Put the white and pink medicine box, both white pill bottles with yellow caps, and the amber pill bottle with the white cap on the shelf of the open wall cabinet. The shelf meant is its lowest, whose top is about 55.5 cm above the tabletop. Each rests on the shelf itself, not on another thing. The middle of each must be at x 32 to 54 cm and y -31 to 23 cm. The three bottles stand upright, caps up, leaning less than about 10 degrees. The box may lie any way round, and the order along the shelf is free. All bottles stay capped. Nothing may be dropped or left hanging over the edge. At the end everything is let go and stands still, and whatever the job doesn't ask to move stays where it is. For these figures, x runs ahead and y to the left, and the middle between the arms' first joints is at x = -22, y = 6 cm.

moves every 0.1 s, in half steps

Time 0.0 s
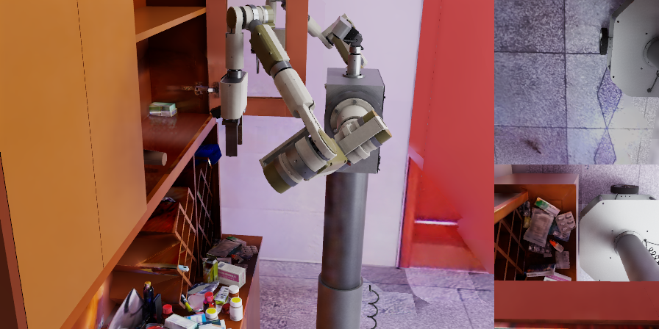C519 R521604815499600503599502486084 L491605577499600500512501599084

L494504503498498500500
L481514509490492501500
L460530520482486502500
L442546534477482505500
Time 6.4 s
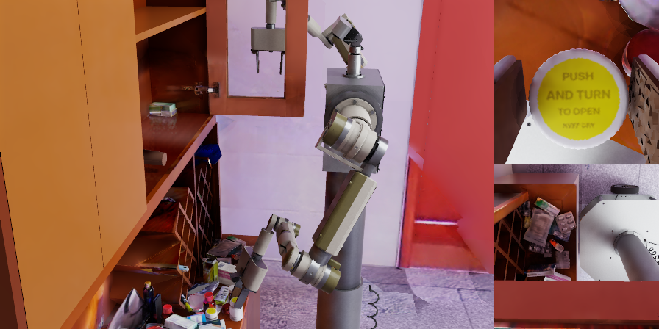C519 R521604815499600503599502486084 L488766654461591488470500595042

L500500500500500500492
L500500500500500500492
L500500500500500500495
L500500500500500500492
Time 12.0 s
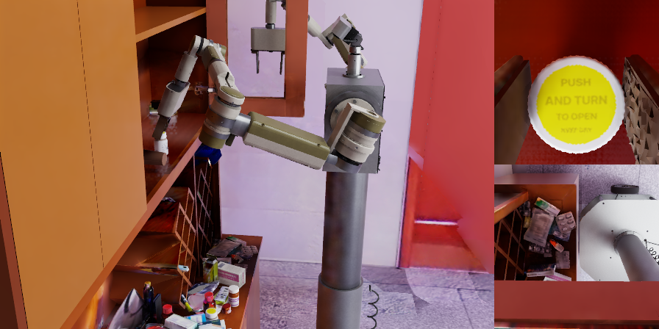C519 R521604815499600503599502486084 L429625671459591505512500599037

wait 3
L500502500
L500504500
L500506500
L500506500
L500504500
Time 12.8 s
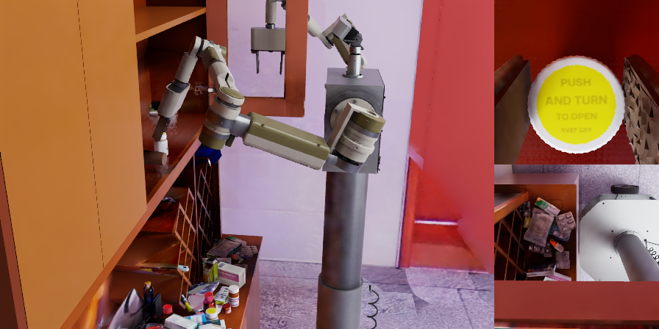C519 R521604815499600503599502486084 L429626671459591505513500599037

L500504500
L500506500
L500506500
L500504500
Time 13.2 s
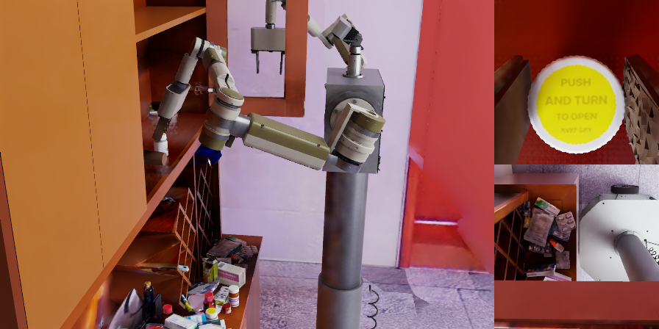C519 R521604815499600503599502486084 L429626672459591505513500599037

L500500500
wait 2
L502498500
L502496500
hold
L500500500500500500523
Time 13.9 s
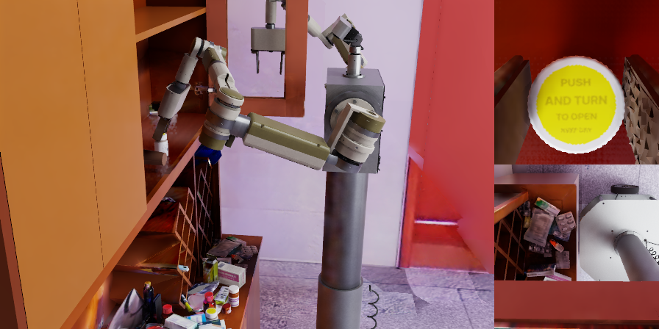C519 R521604815499600503599502486084 L429626672459591505513500599044

L500500500500500500523
L512488498500500500507
L522478497
L544464494
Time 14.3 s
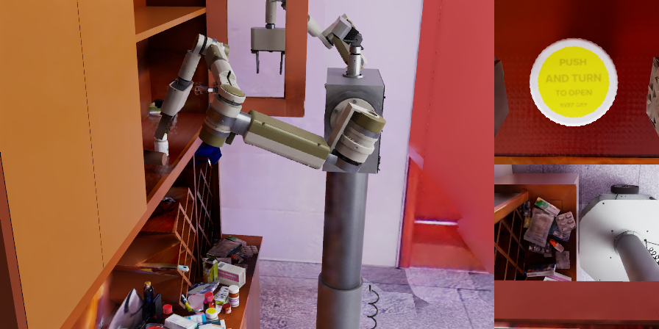C519 R521604815499600503599502486084 L432624672459591505513500599059

L561454491
L567450489500500500511
L567450489500500500511
L567452491
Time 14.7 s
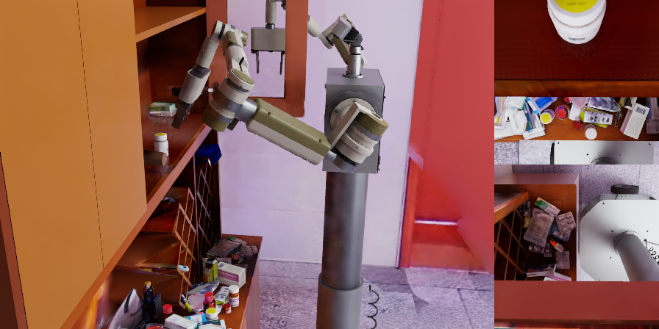C519 R521604815499600503599502486084 L448614669460592505513500599070

L569452490
L563458491
L555462492
L532478496
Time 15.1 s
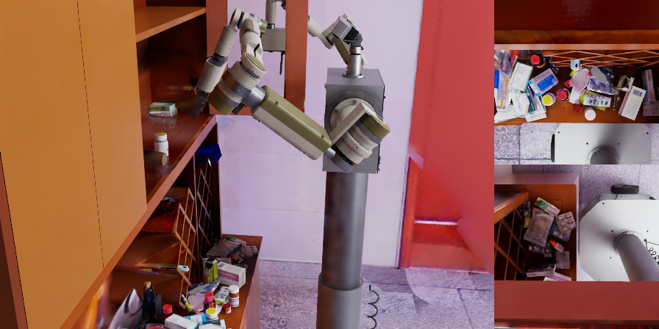C519 R521604815499600503599502486084 L460606668460591505513500599070

L508492499
hold
hold
L498512498
L495544495496494499500
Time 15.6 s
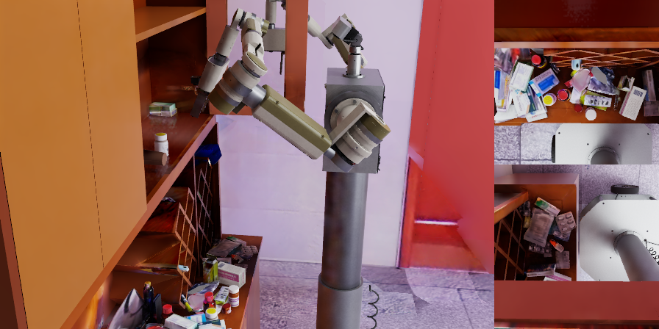C519 R521604815499600503599502486084 L460607667460591504512500599070

L493586491490486497500
L495622491487482496500
L505650493486480498500
L520666495486478500500
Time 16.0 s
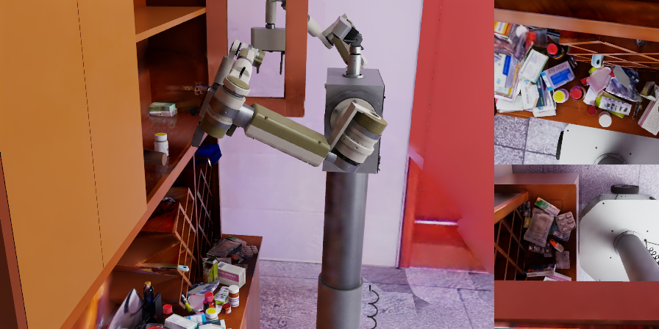C519 R521604815499600503599502486084 L459633665461591490496509600070

L539672503490480499500
L558668510494482501500
L575656516500484502500
L588638522506484503500
